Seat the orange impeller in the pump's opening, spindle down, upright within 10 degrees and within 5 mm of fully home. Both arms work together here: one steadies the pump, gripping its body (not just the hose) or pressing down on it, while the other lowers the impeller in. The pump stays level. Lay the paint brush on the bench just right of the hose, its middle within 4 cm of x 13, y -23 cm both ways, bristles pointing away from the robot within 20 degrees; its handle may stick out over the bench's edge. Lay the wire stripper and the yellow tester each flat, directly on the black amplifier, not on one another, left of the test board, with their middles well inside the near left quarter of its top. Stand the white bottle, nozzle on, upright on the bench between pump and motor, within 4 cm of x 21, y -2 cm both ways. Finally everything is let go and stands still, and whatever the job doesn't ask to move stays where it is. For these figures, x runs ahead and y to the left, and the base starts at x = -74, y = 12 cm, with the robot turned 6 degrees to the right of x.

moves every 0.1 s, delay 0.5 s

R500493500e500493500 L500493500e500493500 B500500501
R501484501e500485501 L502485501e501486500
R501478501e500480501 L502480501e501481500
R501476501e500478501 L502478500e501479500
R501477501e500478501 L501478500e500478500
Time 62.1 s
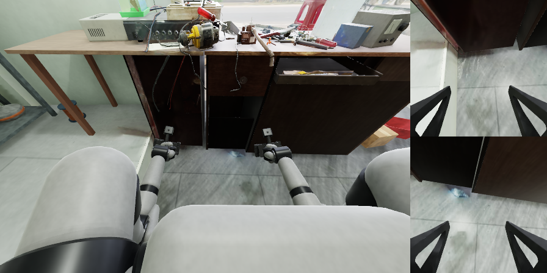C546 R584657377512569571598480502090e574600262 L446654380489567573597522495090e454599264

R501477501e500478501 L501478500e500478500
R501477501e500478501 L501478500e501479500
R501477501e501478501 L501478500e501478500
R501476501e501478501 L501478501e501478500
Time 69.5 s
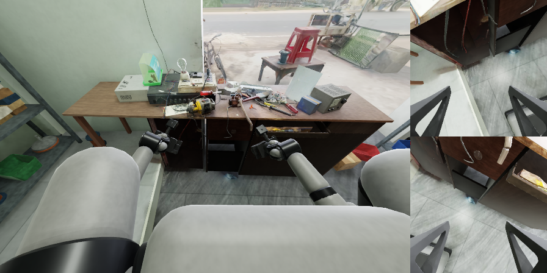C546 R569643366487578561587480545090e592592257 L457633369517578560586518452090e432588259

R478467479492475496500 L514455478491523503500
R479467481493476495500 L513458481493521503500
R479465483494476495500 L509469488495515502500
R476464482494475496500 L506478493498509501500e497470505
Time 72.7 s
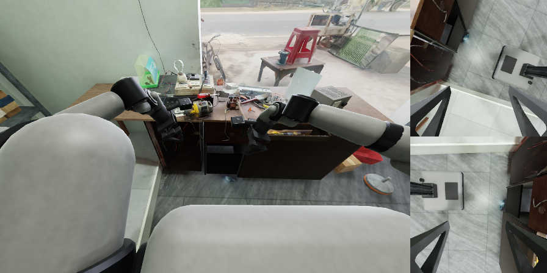C546 R539608340466594500500500600090e611547273 L473598348539591513534499406090e412546268

B517491499
B517491499
B517491499
B517491498
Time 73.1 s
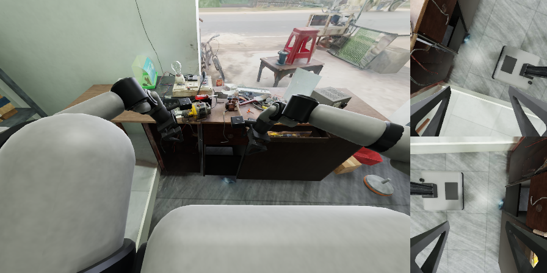C546 R539608340466594500500500600090e611547274 L473598348539591513534499406090e412546268

B517491498
B517491499
B517491499
B517491499
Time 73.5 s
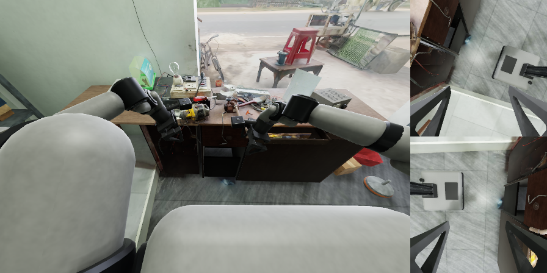C546 R539608340466594500500500600090e611547274 L473598348539591513534499406090e412546268

B517491499
B517491498
B517491498
B517491499
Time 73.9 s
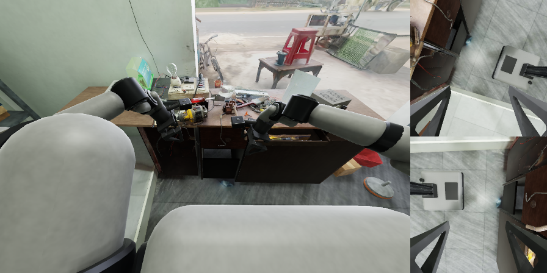C546 R539608340466594500500500600090e611547273 L473598348539591513534499406090e412546268

B517491499
B517491499
B517491499
B517491499
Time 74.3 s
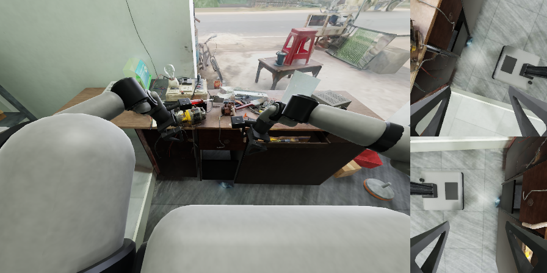C546 R539608340466594500500500600090e611547274 L473598348539591513534499406090e411546268

B517491498
B517491498
B517491499
B517491499
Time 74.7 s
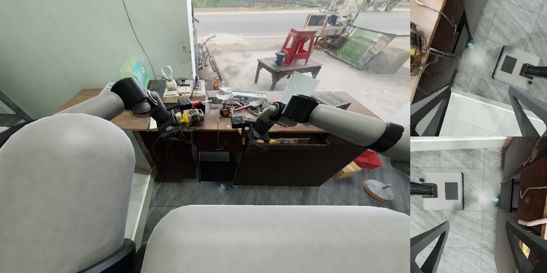C546 R539608340466594500500500600090e611547273 L473598348539591513534499406090e412546268

B517492499
B517492499
B517491499
B517491499
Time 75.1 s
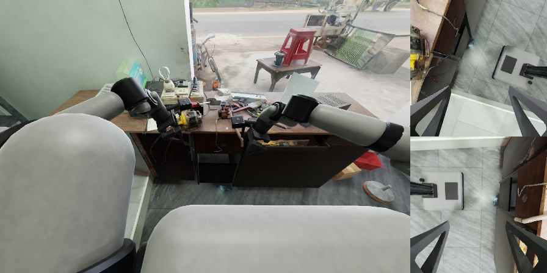C546 R539608340466594500500500600090e611547274 L473598348539591513534499406090e412546268

B517491498
B518491498
B517491499
B517491499
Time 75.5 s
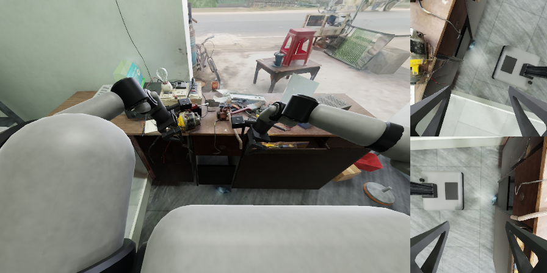C546 R539608340466594500500500600090e611547274 L473598348539591513534499406090e412546268

B517491499
B517491499
B517491498
B517491499
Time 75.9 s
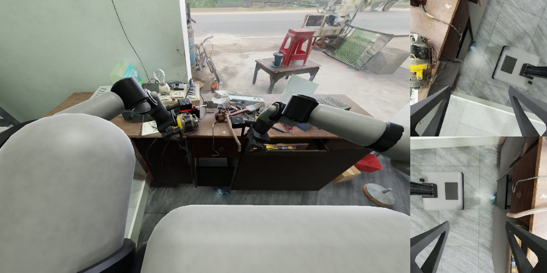C546 R539608340466594500500500600090e611547274 L473598348539591513534499406090e412546268

B517491499
B517491499
B517491499
B517491498
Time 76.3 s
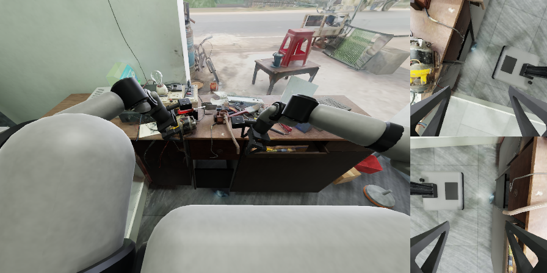C546 R539608340466594500500500600090e611547274 L473598348539591513534499406090e412546268

B517491498
B517491499
B517491499
B517491499
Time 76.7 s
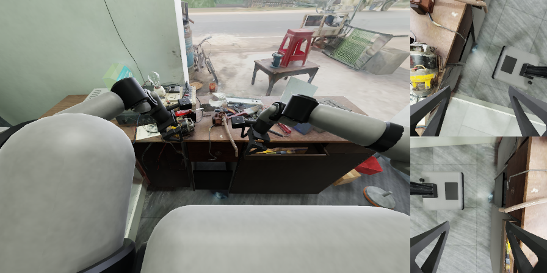C546 R539608340466594500500500600090e611547274 L473598348539591513534499406090e412546268

B517491499
B517491499
B518491498
B518491498
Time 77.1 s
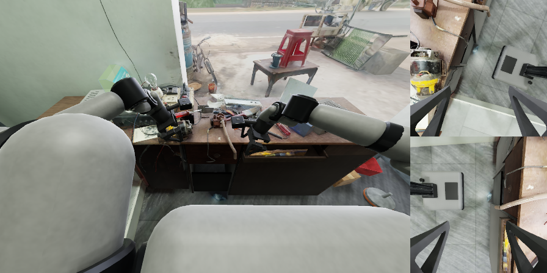C546 R539608340466594500500500600090e611547273 L473598348539591513534499406090e412546268

B517491499
B517491499
B517491499
B517492499
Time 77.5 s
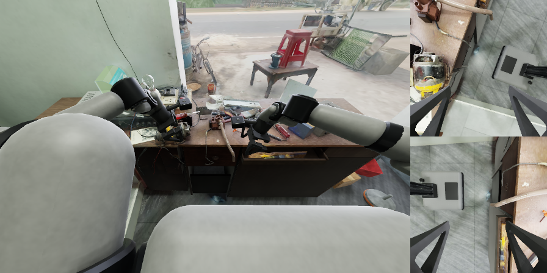C546 R539608340466594500500500600090e611547274 L473598348539591513534499406090e412546268

B517492499
B517491498
B517491498
B517491499
